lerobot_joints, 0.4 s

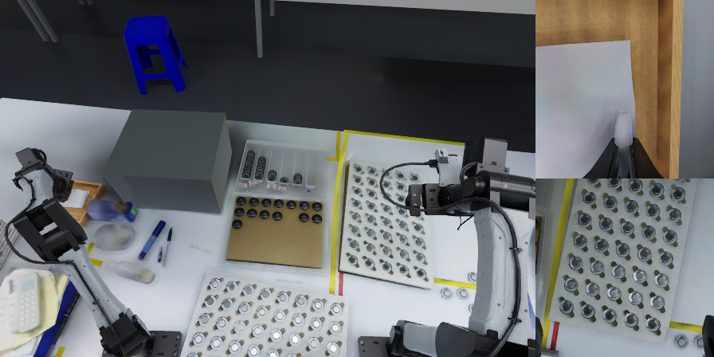R joints -12 78 97 -83 -6 -11, 279 -374 305, 45 2 -89, 2 -100 -1, 98. L joints 40 148 132 -46 3 -46, 473 715 41, 39 25 -89, 92 -14 37, 8. Camera -102 -20 943, 57 3 -82, 3 -100 -2
{"right_j1.pos": -12.0, "right_j2.pos": 77.8, "right_j3.pos": 97.4, "right_j4.pos": -83.3, "right_j5.pos": -6.5, "right_j6.pos": -11.3, "right_grip.pos": 100, "left_j1.pos": 39.6, "left_j2.pos": 148.3, "left_j3.pos": 131.8, "left_j4.pos": -46.2, "left_j5.pos": 3.4, "left_j6.pos": -46.0, "left_grip.pos": 8}

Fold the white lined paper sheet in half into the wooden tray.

{"right_j1.pos": -12.0, "right_j2.pos": 77.8, "right_j3.pos": 97.4, "right_j4.pos": -83.3, "right_j5.pos": -6.5, "right_j6.pos": -11.3, "right_grip.pos": 100, "left_j1.pos": 39.6, "left_j2.pos": 148.6, "left_j3.pos": 132.1, "left_j4.pos": -48.5, "left_j5.pos": 2.4, "left_j6.pos": -46.2, "left_grip.pos": 0}
